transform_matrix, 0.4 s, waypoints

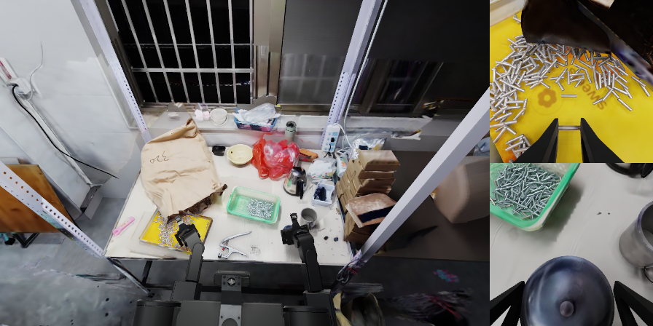R 464 -234 99, 64 18 -74, 27 -96 0, 85. L 461 305 55, 53 46 -72, 65 -76 -1, 20. Camera -109 -54 1225, 67 4 -74, 5 -100 -2
right matrix: 0.716 0.271 0.643 0.464 0.203 -0.963 0.179 -0.234 0.668 0.003 -0.744 0.099; gripper: 0.085
left matrix: 0.547 0.650 0.527 0.461 0.460 -0.760 0.460 0.305 0.699 -0.009 -0.715 0.055; gripper: 0.020

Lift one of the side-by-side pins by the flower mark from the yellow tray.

right matrix: 0.711 0.272 0.649 0.464 0.203 -0.962 0.181 -0.233 0.674 0.003 -0.739 0.079; gripper: 0.082
left matrix: 0.541 0.649 0.535 0.462 0.459 -0.760 0.460 0.304 0.705 -0.003 -0.709 0.059; gripper: 0.018
